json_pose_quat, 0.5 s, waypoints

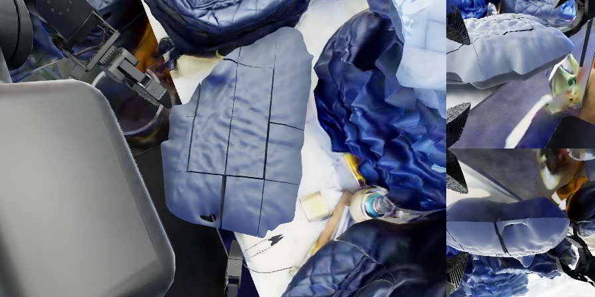R 189 -95 93, 45 85 -27, 13 23 96, 80. L 164 234 92, 44 -72 -53, -28 45 -85, 80. Camera 179 -51 1001, 7 16 -98, 92 -38 0
{"right": {"position": [0.189, -0.095, 0.093], "rotation": [0.146, 0.193, 0.772, 0.588], "gripper": 0.080}, "left": {"position": [0.164, 0.234, 0.092], "rotation": [0.130, -0.236, 0.843, -0.466], "gripper": 0.080}}

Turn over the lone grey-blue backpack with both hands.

{"right": {"position": [0.198, -0.078, 0.086], "gripper": 0.081}, "left": {"position": [0.176, 0.216, 0.069], "rotation": [0.161, -0.216, 0.775, -0.571]}}
